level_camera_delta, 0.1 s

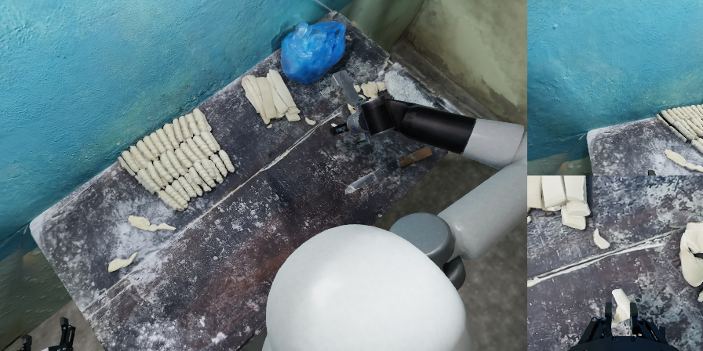R 232 919 515, -14 91 38, 93 -1 37, 21. L -453 772 -50, -43 28 86, 89 0 45, 69. Camera 1021, 0 93 37, 100 0 0

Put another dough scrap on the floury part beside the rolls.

R429500470499483502498 L500500500
